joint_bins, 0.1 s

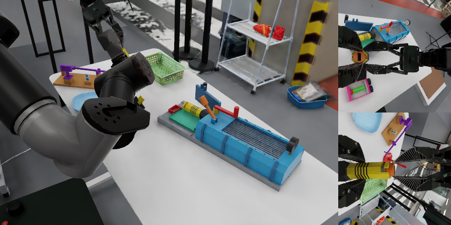R joints -44 -55 66 -125 -26 17 12, 423 39 223, 38 84 -38, 88 -20 43, 33. L joints -70 75 -72 -131 30 18 -42, 401 77 284, 19 -73 -66, -88 16 -44, 24. Camera 63 -853 722, 40 70 -59, 87 -50 0

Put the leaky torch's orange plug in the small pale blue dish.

128 128 128 128 128 128 128 0 128 127 128 128 128 129 127 0
